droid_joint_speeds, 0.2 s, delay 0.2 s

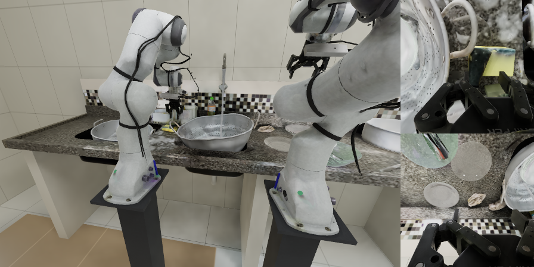R joints -4 -62 -7 -161 -2 125 -8, 345 -358 573, 46 1 -89, 0 100 1, 88. L joints -26 29 31 -112 -16 131 22, 594 348 279, -9 4 -100, 17 99 2, 55. Camera -538 -53 628, 91 17 -37, 18 -98 0

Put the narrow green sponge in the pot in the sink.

[0.00, 0.00, 0.00, 0.00, 0.00, 0.00, 0.00, 0.00, 0.04, 0.08, -0.05, 0.00, -0.03, 0.07, 0.04, 0.38]
